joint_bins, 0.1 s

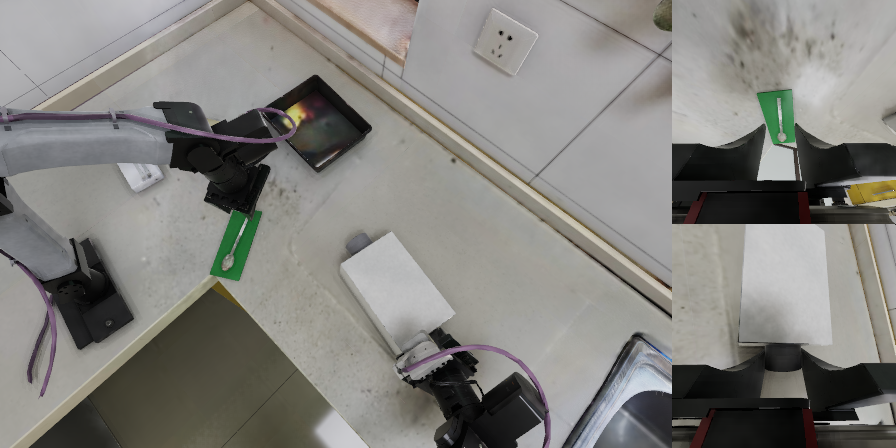R joints 3 117 70 -10 -52 -81, 453 -175 37, 30 81 -51, 90 -6 43, 52. L joints -10 102 73 -53 -7 -43, 321 246 64, 15 9 -98, 54 -84 1, 46. Camera 284 -114 725, 24 30 -92, 79 -61 0

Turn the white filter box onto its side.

128 128 136 111 128 134 118 128 128 128 128 128 128 132
